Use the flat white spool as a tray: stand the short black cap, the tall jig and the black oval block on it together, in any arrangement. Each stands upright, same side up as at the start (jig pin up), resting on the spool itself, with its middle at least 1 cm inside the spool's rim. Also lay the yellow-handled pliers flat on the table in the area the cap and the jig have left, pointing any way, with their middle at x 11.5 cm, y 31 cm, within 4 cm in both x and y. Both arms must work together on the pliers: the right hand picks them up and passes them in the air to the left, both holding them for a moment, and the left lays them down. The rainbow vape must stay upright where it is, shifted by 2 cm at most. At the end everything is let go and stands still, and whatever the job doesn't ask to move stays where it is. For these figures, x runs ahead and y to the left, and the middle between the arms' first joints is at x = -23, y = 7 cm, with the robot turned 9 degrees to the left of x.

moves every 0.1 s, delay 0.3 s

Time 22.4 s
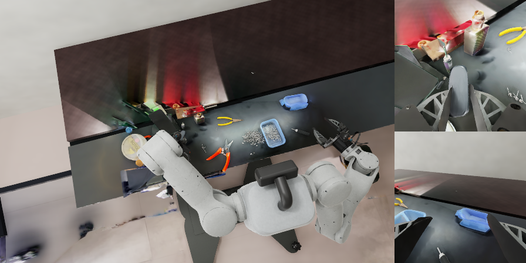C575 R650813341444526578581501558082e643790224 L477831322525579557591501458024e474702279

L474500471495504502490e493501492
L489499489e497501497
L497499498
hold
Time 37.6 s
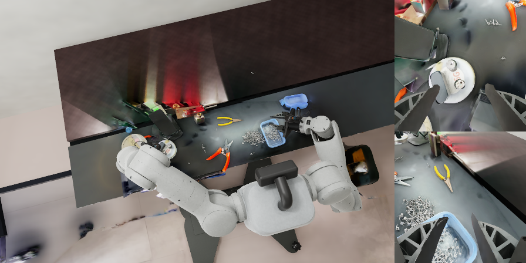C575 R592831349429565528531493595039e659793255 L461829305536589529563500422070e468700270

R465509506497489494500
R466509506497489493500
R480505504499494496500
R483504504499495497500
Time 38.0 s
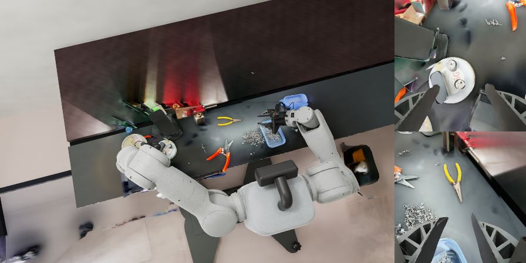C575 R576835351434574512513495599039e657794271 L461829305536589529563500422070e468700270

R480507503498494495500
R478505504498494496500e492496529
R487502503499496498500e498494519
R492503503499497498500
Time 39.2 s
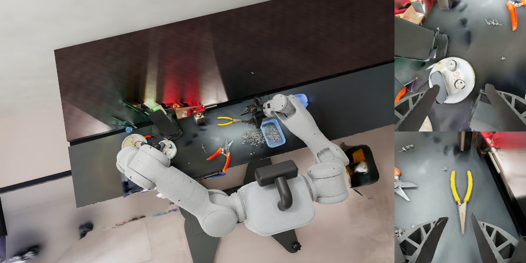C575 R561839353441581498496499600039e650792293 L461829305536589529563500422070e468700270

R495502500
R497501500
Re502496505
Re503496504
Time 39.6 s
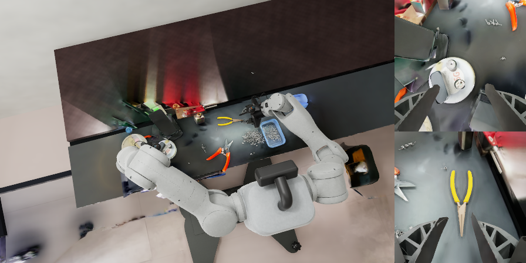C575 R559840353442582497495499600039e649791295 L461829305536589529563500422070e468700270

R502501501
hold
hold
hold
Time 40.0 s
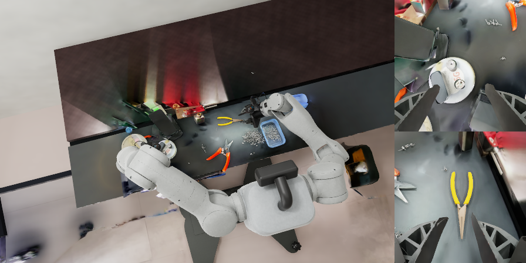C575 R559840353442582497495500600039e648791296 L461829305536589529563500422070e468700270

hold
R495511502500499499500
R490522503
R486525501
R486523500
R489515500
R493508499
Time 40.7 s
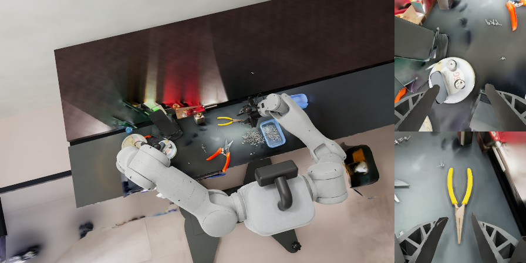C575 R556847354443582497494500600039e646792297 L461829305536589529563500422070e468700270

R497503500500499501468
R498501500500499501468
R499499500500500500482
R498499499500500500491
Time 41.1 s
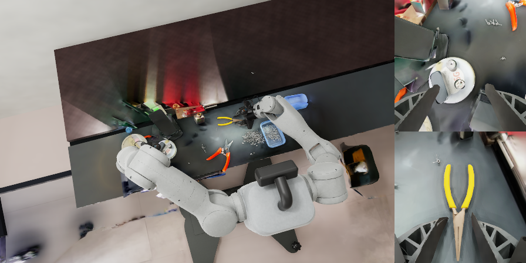C575 R553852354443582497494500600025e643794297 L461829305536589529563500422070e468700270

R498499499500499500491
R498499500500499501491
R499489500
R500478500
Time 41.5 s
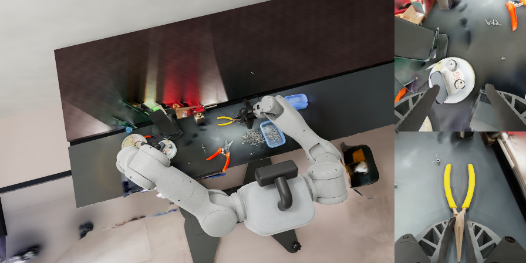C575 R553852354443582496493500600016e643793297 L461829305536589529563500422070e468700270

R497470500
R495468500
R492468497
R491469497
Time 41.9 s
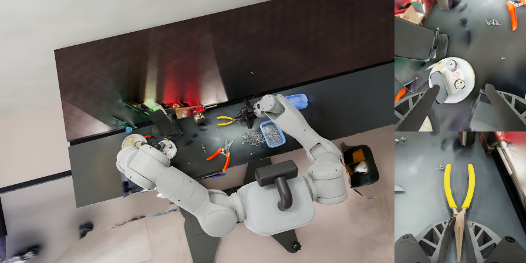C575 R552845354443582496493500600016e643793298 L461829305536589529563500422070e468700270

R494481498
R498494500
hold
hold
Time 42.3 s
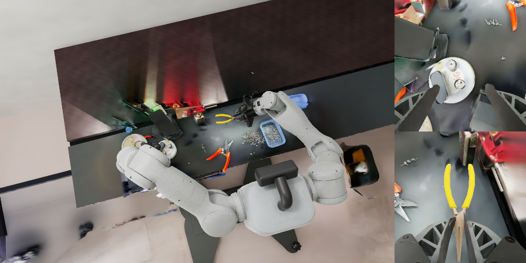C575 R549834353442581496493500600016e644791300 L461829305536589529563500422070e468700270

R488500494500496499490
R476500487500493499490
R468498483500491500490
R469499484500490500490
R468499485500490500490
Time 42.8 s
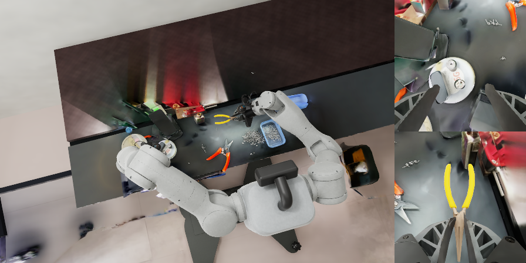C575 R544834350443582493488500599016e641791302 L461829305536589529563500422070e468700270

R469499485500490500490e481494516
R469499484500490500490e482492517
R469499485501490500490
R468499484500490500490
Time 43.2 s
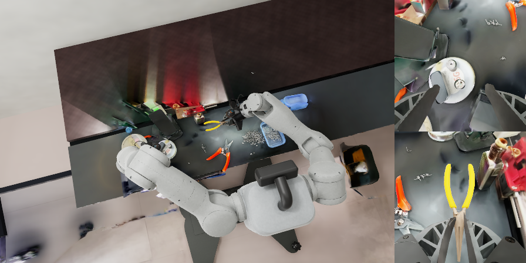C575 R530834342445582484473500596016e631790308 L461829305536589529563500422070e468700270

R469499485500490500490
R482499492500494500490
R485500493500495500490
R483500491500495500490e487491510
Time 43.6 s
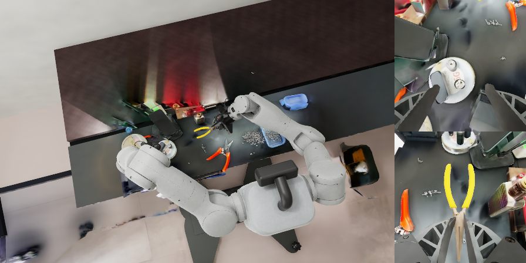C575 R519833336447582478461500592016e623788312 L461829305536589529563500422070e468700270

R480499489500494500490e486489511
R490500497501496499490
R491500496500497500490
R491500495500497500490
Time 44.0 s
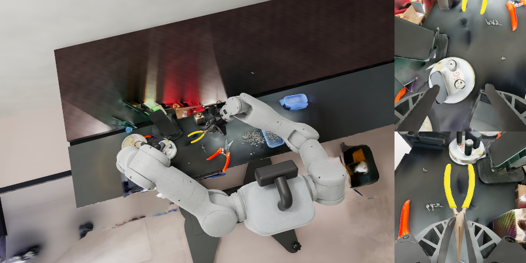C575 R512833332449582474454500589016e617786315 L461829305536589529563500422070e468700270

R490499494500497500490
R492499496
R494500497500498500490e497492507
R495501498e497491507
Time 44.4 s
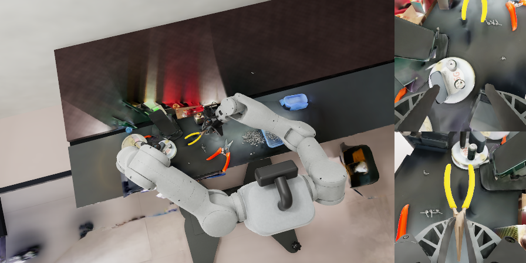C575 R508833331450582472451500587016e614784316 L461829305536589529563500422070e468700270

R497501501501498500490
R496500499
R494499497500498500490
R496500498
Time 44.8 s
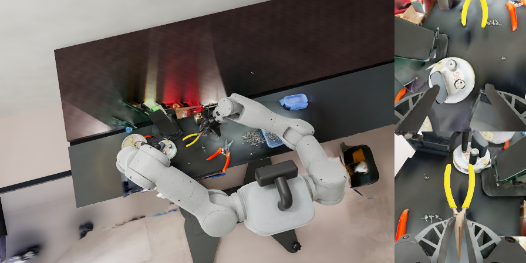C575 R506833330451582471449500586016e612783318 L461829305536589529563500422070e468700270

hold
hold
hold
hold
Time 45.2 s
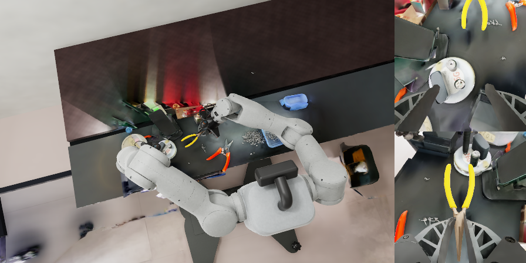C575 R505833329451582470448500585016e610782318 L461829305536589529563500422070e469699270

L516496512501502500500e505495503
L554488533501505500500e518484508
L585480543500509500500e528475511
L576480530500510500500e525478508
L536489512501506500500e513489503
L508497503
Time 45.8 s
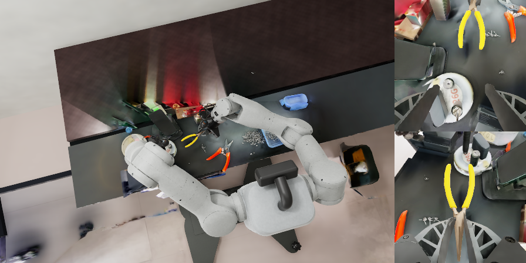C575 R505833329451582470448500585016e610782318 L483825316538589525557499418070e473695272

hold
hold
hold
L504510504e499507507
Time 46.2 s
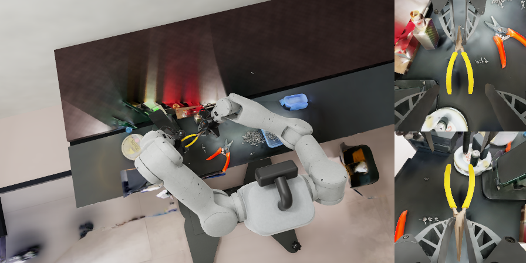C575 R505833329451582470447500585016e610782318 L488824318538589525554500416070e477695275

L512529508e497522519
L515534506e497526522
L510520500e498515512
L503506499
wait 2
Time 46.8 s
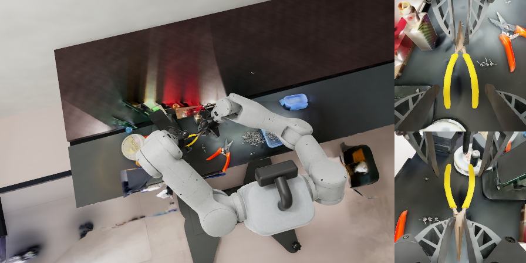C575 R505833329451582470447500585016e610782318 L492833320539589524554500416070e476699279

hold
L500500501500501500467
L500500501500501500467
L500500500500500500480
L500500499500500500488
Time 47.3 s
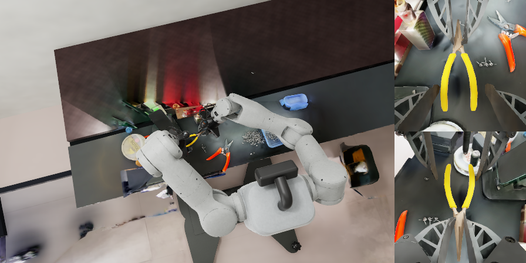C575 R505833329451582470447500585016e610782318 L492833320538589524553500416053e476700280

L500500499500500500488
L500500500500500500488
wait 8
R500500500500500500520
R500500500500500500520
R500500500500500500515
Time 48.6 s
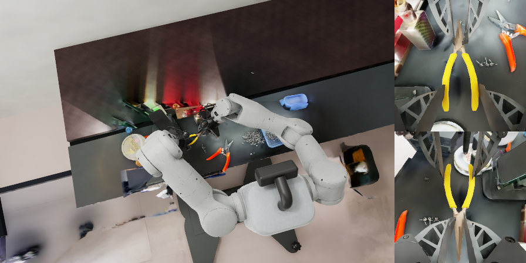C575 R505833329451582470447500585016e610782318 L492833320538589524553500415049e476700280

hold
R502496501 L501505500
R503492502 L501510500
R505491503e506491507 L501512501
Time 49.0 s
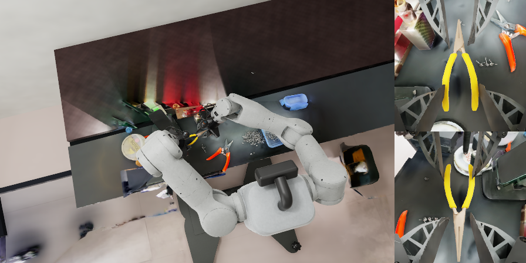C575 R505833329451582470447500585035e611781319 L492833320538589524554500416049e476701280

R505491504e507490508 L501512501
R506493505 L501512501
R505492503 L501512501
R506492502 L501512501
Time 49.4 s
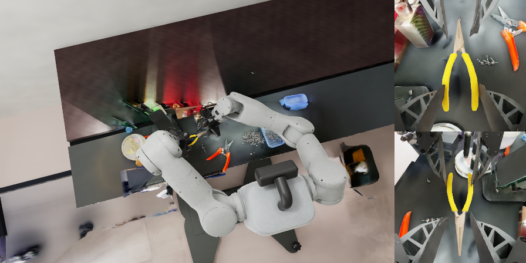C575 R506829329451582470447500585035e612780320 L492837320538589524554500416049e475703282

R505491503 L502513501
R505491504 L502513501
R505491504 L501512501
R505491504e507490507 L501512501
